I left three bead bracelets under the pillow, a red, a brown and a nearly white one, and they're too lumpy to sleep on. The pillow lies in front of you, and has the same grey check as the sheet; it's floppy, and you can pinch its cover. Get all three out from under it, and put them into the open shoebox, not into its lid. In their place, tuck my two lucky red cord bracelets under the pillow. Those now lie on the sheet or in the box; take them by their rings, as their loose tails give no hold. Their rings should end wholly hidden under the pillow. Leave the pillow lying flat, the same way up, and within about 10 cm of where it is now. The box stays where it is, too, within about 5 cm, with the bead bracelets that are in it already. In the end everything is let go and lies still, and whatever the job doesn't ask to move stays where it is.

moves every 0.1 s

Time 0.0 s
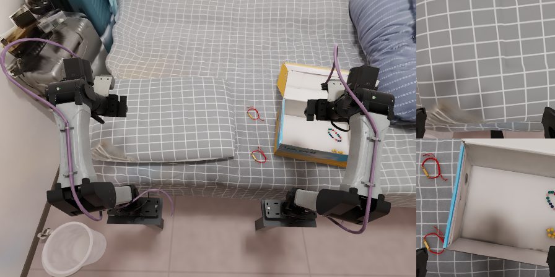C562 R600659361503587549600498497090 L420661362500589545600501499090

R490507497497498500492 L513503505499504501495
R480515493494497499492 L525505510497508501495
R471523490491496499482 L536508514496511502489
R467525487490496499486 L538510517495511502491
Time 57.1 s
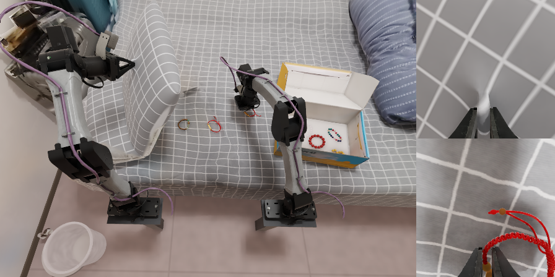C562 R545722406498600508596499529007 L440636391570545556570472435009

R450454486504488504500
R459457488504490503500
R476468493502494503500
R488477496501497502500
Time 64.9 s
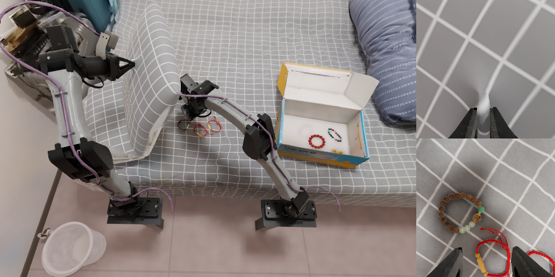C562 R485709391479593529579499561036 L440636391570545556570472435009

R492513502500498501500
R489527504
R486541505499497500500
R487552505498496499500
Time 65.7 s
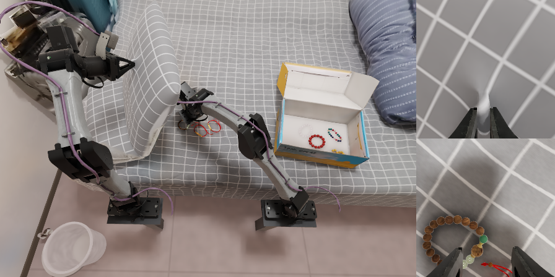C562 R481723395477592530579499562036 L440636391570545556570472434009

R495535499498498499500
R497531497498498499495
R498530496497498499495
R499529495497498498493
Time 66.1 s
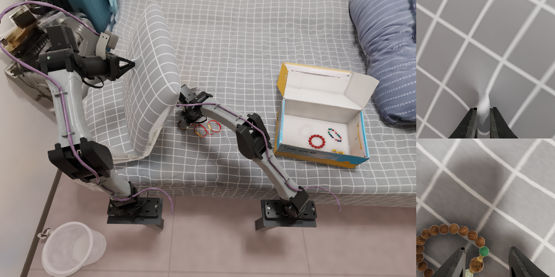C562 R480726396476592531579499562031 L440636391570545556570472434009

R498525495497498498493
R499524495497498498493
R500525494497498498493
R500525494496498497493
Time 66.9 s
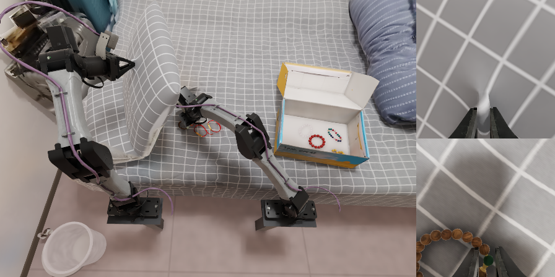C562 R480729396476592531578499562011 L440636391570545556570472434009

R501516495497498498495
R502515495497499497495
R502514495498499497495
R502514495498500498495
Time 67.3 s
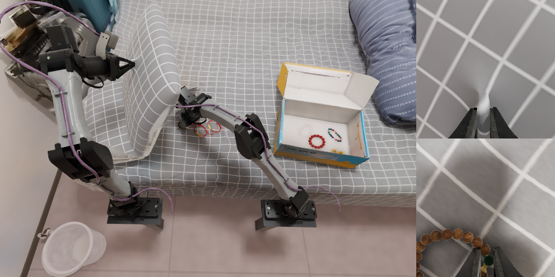C562 R479729396476592531578499563009 L440636391570545556570472434009

R503513495498500498506
R506501494498500498500
R509489494498500498500
R517470493498499498500
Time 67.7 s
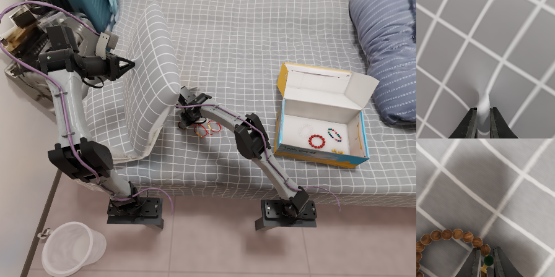C562 R479729396476592531577499563009 L440636391570545556570472434009

R525452491498499498500
R542438489498496498500
R552426489499494500500
R539428498502495503500
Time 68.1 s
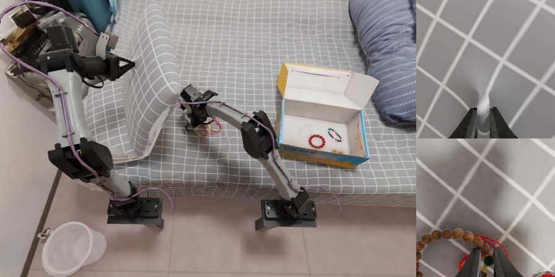C562 R491723391481595523575499566009 L440636391570545556570472434009

R538424502505494506500
R541429498505491506500
R551432489503489504500
R536440492504491505500
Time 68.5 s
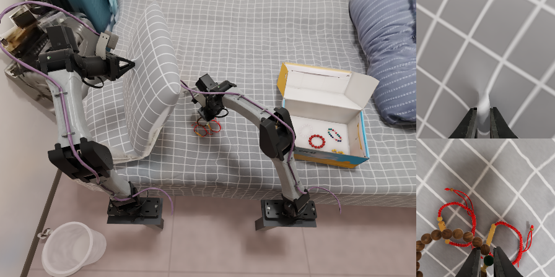C562 R504710390478595522570500571009 L440636391570545556570472434009

R538436495505492505500
R542439492504491505500
R550438486502489503500
R549438486503490504500
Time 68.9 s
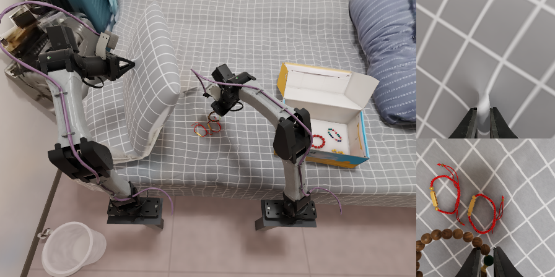C562 R516698389475595521565500576009 L440636391570545556570472434009

R544441487504491504500
R527456486503493503500
R514469486502494503500
R505477487501496503500
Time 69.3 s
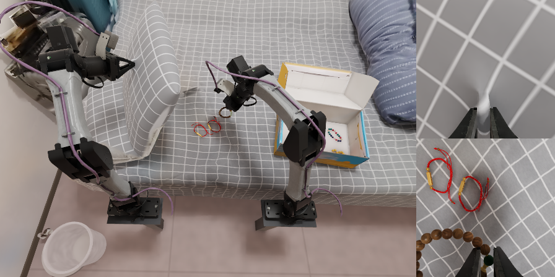C562 R525691388474594520561500580009 L440636391570545556570472434009

R503478490502498503500
R503477492503499504500
R503477493503500504500
R503477494503500504500
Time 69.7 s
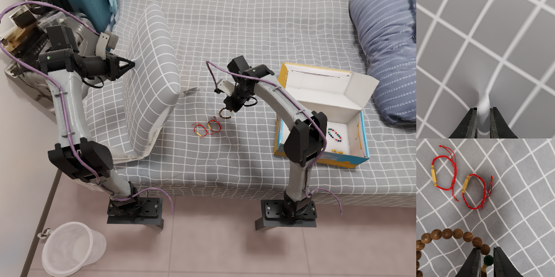C562 R525689387473594520559501580009 L440636391570545556570472434009

R503481496503500503500
R502489498
R501498499
R500503500
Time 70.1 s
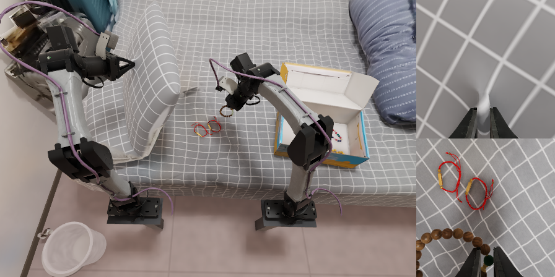C562 R525684386470593522559500581009 L440636391570545556570472434009

R500504501
R500503501
R500503501
R500503501
R500503501
R500503501
R500503501
R500503501
R513503499500498499500
R526502497501496499500
R539500495502494500500 L507503500498500501492
R543488496505493502500 L514507501497501503492
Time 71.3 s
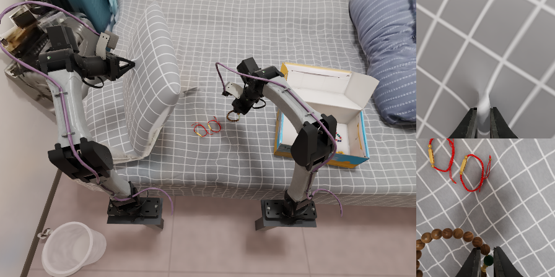C562 R535690383474595517558502581009 L441636391570545555570472434009

R539481497507491503500 L518509501496501505492
R536481496507489503500 L522513502496501507492
R537488494506488502500 L523515502495500509492
R539492491504488502500 L524517502494500510492
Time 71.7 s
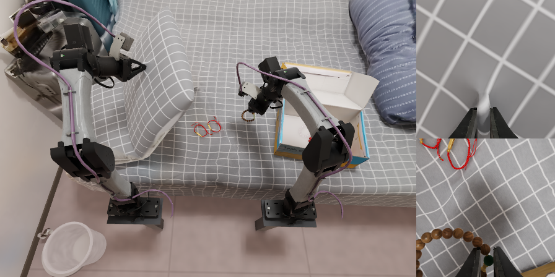C562 R549687382471594519553499585009 L450639390570551550568474431009

R526492492504490502500 L515513502496499509492
R526490492504490502500 L516514503496499509492
R528490490504489501500 L521516504495499511492
R536491488503489501500 L527520505493499512492
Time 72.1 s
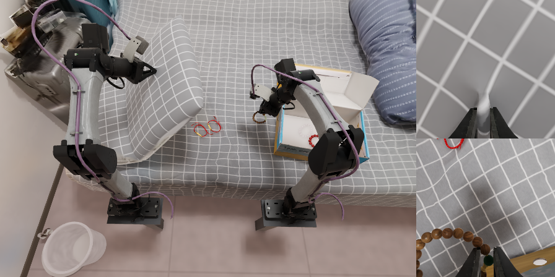C562 R559687381470593519547497588009 L458643389567559545567477430009

R529492490502491501500 L521516506494499510492
R528492489502490501500 L519516507494498510492
R529493487502489501500 L520515508495498511492
R536493486502489501500 L525516508495498513492
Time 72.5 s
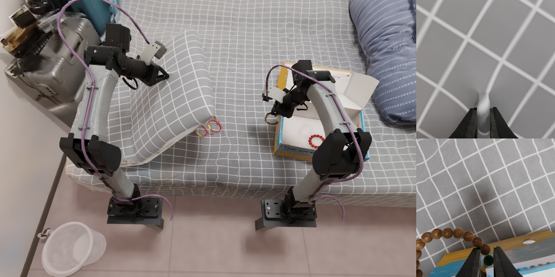C562 R571686379469593518542496591009 L467649389563568538566479428009

R528493487502491501500 L520512506496498510492
R526492487502490501500 L518515507496498511492
R526493486502488501500 L517517508497499512492
R534493485502488501500 L522520509496499515492
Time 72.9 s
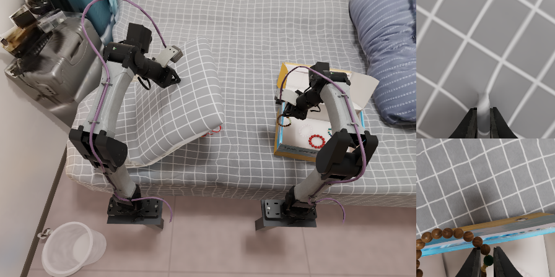C562 R582686377469593518536494593009 L477654389558575532565481427009

R527493488502491501500 L516518507497499512492
R525494489502490501500 L515521507497498513492
R526496490502488502500 L514523508498498515492
R534498490502488502500 L518526510498498517492
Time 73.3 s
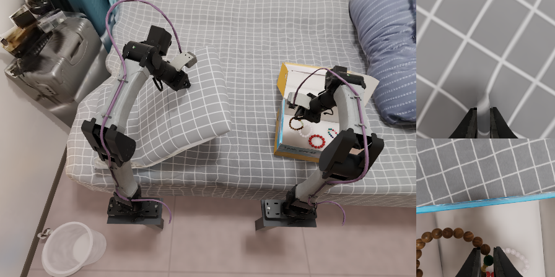C562 R594686374468593518530492595009 L485660389551582526565484425009

R526498493501491501500 L512523509499497514492
R520509493500490502500 L510527508499498515492
R516518494499490502500 L508529508499498516492
R521527493498491502500 L511534510498499519492
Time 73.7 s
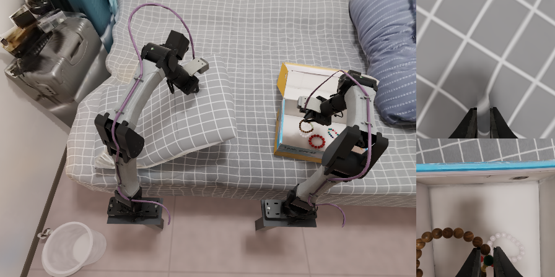C562 R603689372467593516524491597009 L492667389543588522564487424009

R517538493496494502500 L513540510497499521492
R509543496496495502500 L511542508497500522492
R504545499497496502500 L508539506497500522492
R502531501499497501500 L498526505499499518492
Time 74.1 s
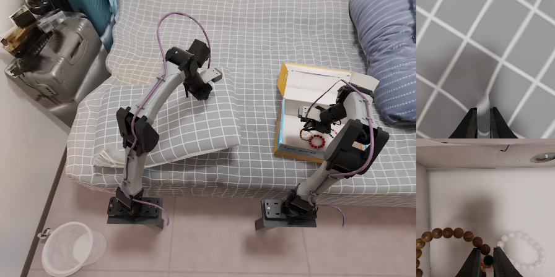C562 R606703370465593510520497598009 L500679390531594516563492423009

R502532502499498501500 L496526505499498517492
R501534502 L496528503499499517492
R500540501498499501500 L498532503498499518492
R500543500497500501500 L500542501495499518492
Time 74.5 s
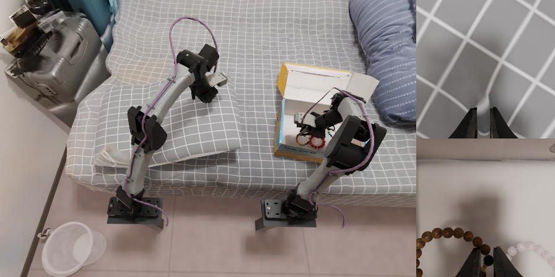C562 R606714370464593509519498598009 L504685391524596513563495423009

R501540502498500501500 L500547500494499519492
R501531502 L496544499494499518492
R501522502 L492539498496500517492
R500512501499500500514 L488533498498500514492
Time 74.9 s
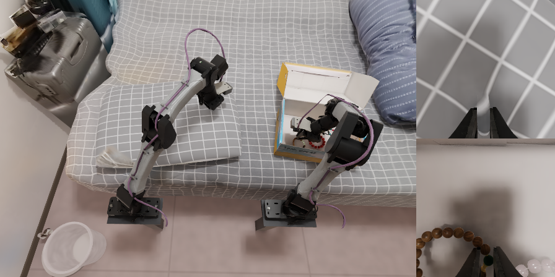C562 R606723371464593508519499598011 L508697390517598507564494423009

R500508500499500500514 L485530498500500512492
R499505498498500501514 L484525499500500512492
R499503496497500501506 L482517498501500512492
R498490495498500501500 L481510498501500512492
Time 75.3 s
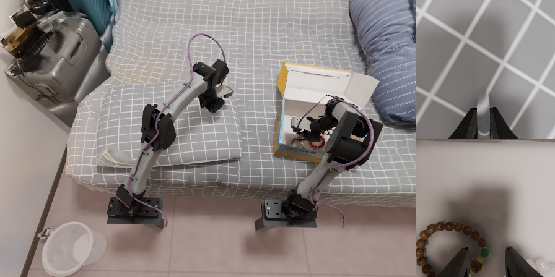C562 R607724372464593510519497598027 L509702391517598507564494423009

R498477495499500500500 L480511497501500512492
R498462495501500500500 L480511496500500512492
R499448497503500499500 L480511495500500512492
R499443497505500499500 L480510495500500513492
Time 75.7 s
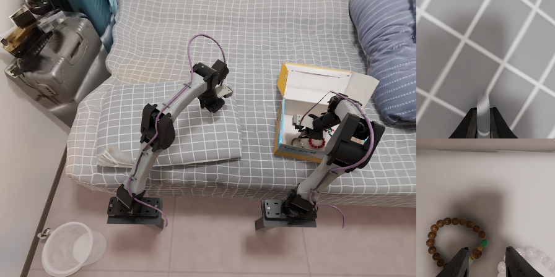C562 R607716372465593512519494598027 L509703391518598507564494424009

R498444495504500500500 L480510495500501513492
R496447492502500501500 L479510495500501513492
R496447492502500501500 L479510495500500513492
R495459492 L480509495499501512492
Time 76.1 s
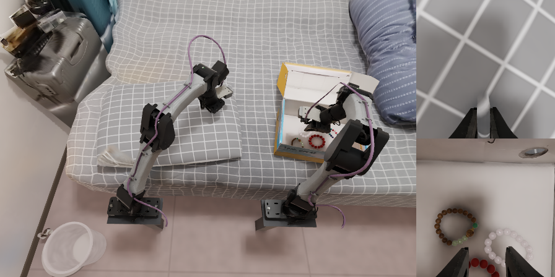C562 R608701373468593517519488597027 L509703391517598508564495423009

R494457491502500502500 L481507496499500511519
R494455491502500502500 L482506496499500510519
R495450493503500502500 L483505497499500509515
R495448493504499501500 L491502500500499505514
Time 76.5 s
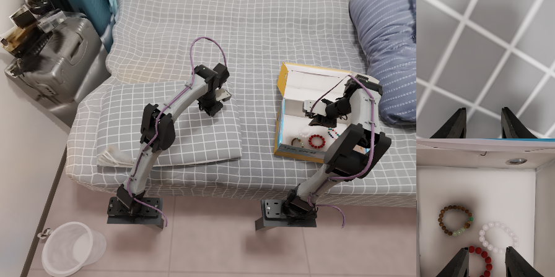C562 R608690373469593521519485597027 L505705389508599507563501422030

R494449491503499502500 L497498501500499501514
R493464490 L501489502500499499508
R493477489 L503479502
R493489489498500503500 L502467501503499496500
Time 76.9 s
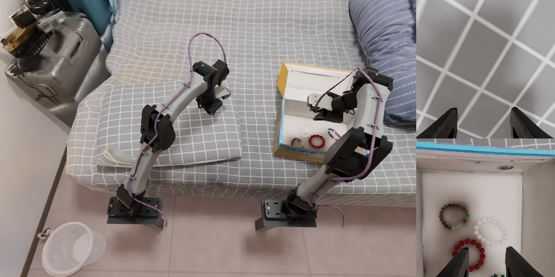C562 R608681373469592523518482597027 L505698390508599511563503422040

R494491491 L500471497502499496500
R495490493 L497487493
R495490494 L496481492501499497500
R496491496 L497474493503499495500
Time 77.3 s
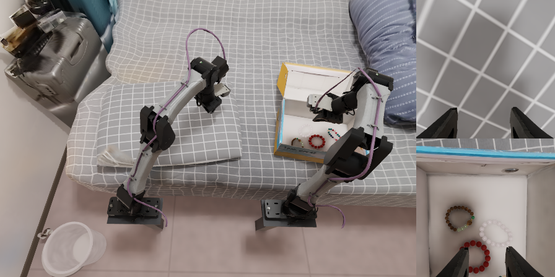C562 R607681371467592521519484597027 L503694388507599509563503422040

R498492498 L496471493505499494500
R499495499 L498473495505499494500
L500483498503499495500
L502489501503499495500
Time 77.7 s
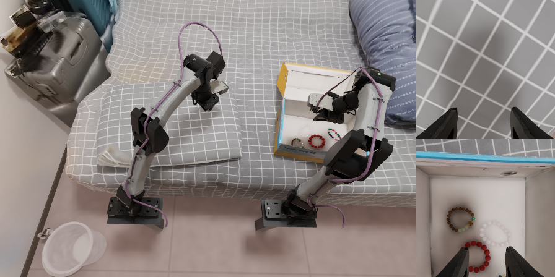C562 R606679371467592522519483597027 L501686385510599513563504422040

L502493501502499496500
L502491500503499496500
L502487501504499495500
L502485501505499494500
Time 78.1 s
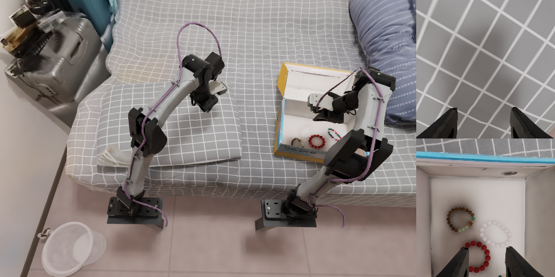C562 R606679371467592522519483597027 L499685383510599513563504422040

L503486502505499494500
L504490504504499494500
L505493506503499495500
L506496506502499496500
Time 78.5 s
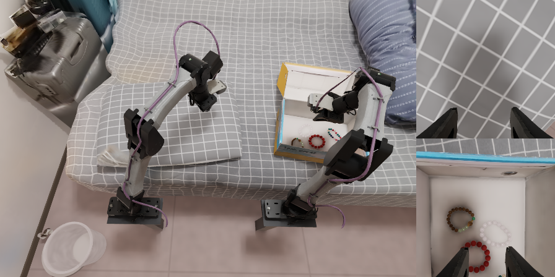C562 R606679371467592522519483597027 L499683383511598515563505422040

L506497506502499496500
L506497506502499496500
L506497506502499496500
L505497505502499496500
L504497504501499497500
L503498503
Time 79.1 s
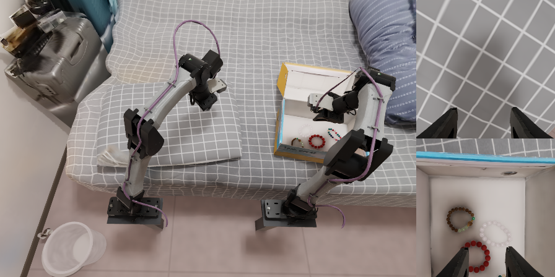C562 R606679371467592522519483597027 L499682384513598517563505422040

L502498501
L502499500
L502501500
L501502500
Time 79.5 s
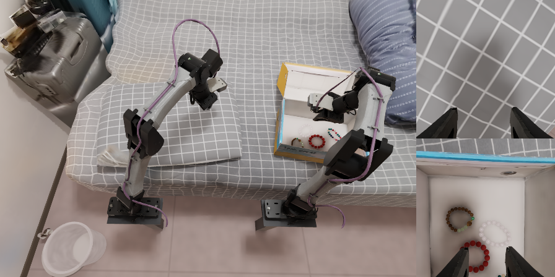C562 R607679371467592523519483597027 L500681384514597518563505423040

hold
L500503499
L500503499
L500503500
L500503500
L500503499
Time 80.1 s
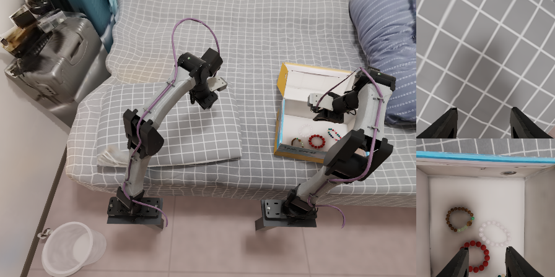C562 R607679371467592523519483597027 L500681384515597518563505423040

L499505499
L499505499
L499505499
L499505499
L500504499
L500504499
L500503499
L499502499
